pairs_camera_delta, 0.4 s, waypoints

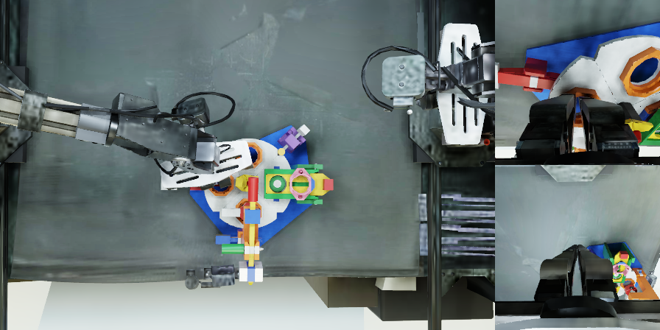R 260 -97 629, -15 3 99, -1 100 -3, 0. L -52 29 776, 16 25 96, 96 -27 -9, 0. Camera 852, 6 -3 -100

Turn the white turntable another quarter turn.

R: position x=-1 y=+0 z=+0 rotation rx=+0.0 ry=+0.0 rz=-0.1 | L: position x=+14 y=-30 z=+1 rotation rx=-0.1 ry=+0.1 rz=-0.3
